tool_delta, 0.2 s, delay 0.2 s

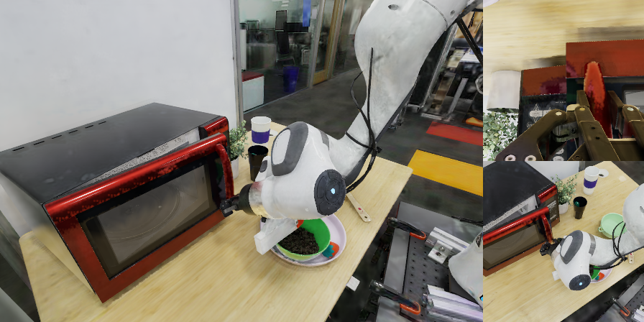R -35 439 490, -50 61 61, -77 0 -63, 25. Camera 554, 0 53 85, 100 0 0

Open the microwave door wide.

R544510435508500506475
